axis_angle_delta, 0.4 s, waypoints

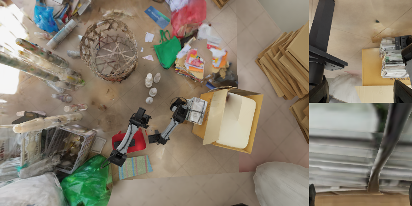R 239 -554 74, -30 -86 -41, -94 33 0, 98. L 191 -95 346, -31 -56 -77, 88 -47 -2, 67. Camera 348 -75 1300, 0 -10 -100, -14 -99 9

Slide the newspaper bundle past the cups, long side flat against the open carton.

right position: 0.1 3.0 1.1; rotation: 0.99 0.12 0.10 3.6
left position: 0.0 0.0 0.0; gripper: 6.7
